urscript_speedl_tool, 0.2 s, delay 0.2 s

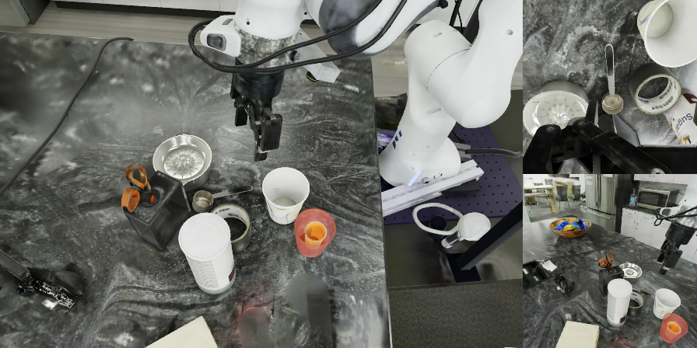R -20 539 425, -12 98 -17, 38 -11 -92, 88. Camera 722, 0 83 55, 100 0 0

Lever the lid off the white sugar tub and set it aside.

speedl(in_tool([-0.106, 0.103, -0.011, 0.08, 0.17, -0.16]), a=5)
rq_move(0)
